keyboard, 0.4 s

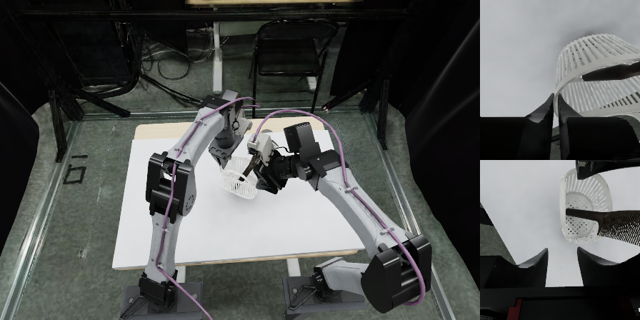R 64 721 423, -69 66 29, 40 2 92, 41. L -48 790 523, 12 99 9, 84 -5 -55, 5. Camera 923, 0 83 56, 100 -1 0

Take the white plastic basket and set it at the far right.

R> a24 f23 w11 i2 j2 x1 L> x5
